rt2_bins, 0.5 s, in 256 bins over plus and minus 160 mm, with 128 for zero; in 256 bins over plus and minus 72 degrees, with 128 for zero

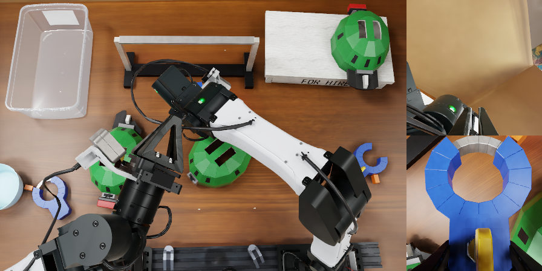R 334 46 130, 37 6 -93, -53 -81 -26, 42. L 201 73 421, 91 -39 15, -32 -43 84, 8. Camera 30 32 894, 31 -1 -95, -2 -100 0

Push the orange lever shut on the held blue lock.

0 135 168 64 102 119 140 255 128 128 128 128 128 128 232
